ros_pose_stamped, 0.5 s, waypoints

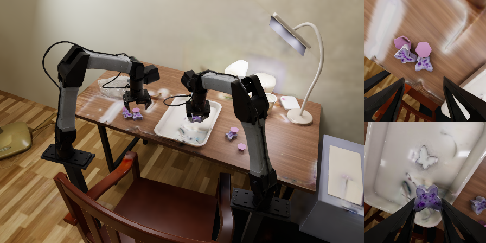R 296 -82 80, 18 8 -98, 35 -94 -1, 47. L 298 203 74, 12 13 -98, 55 -84 -4, 75. Camera -608 -261 872, 72 20 -66, 27 -96 2
right_pose: {position: {x: 0.2963, y: -0.0822, z: 0.0802}, orientation: {x: -0.979, y: -0.178, z: -0.098, w: 0.023}}
right_gripper: {position: 0.0470}
left_pose: {position: {x: 0.2976, y: 0.2025, z: 0.0737}, orientation: {x: -0.955, y: -0.284, z: -0.076, w: 0.045}}
left_gripper: {position: 0.0748}

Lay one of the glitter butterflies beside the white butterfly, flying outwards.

right_pose: {position: {x: 0.2912, y: -0.0831, z: 0.0626}, orientation: {x: -0.980, y: -0.179, z: -0.088, w: 0.012}}
right_gripper: {position: 0.0366}
left_pose: {position: {x: 0.2968, y: 0.2046, z: 0.0794}, orientation: {x: -0.955, y: -0.281, z: -0.085, w: 0.036}}
left_gripper: {position: 0.0755}
